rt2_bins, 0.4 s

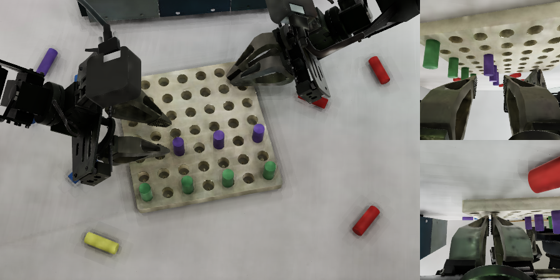R 401 -31 28, -17 82 -55, -98 -18 3, 2. L 300 67 59, 4 -76 -65, 100 4 2, 31. Camera -1 5 702, 42 0 -91, 0 -100 0

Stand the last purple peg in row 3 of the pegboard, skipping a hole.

0 128 128 128 128 128 128 252 137 141 133 165 105 90 137
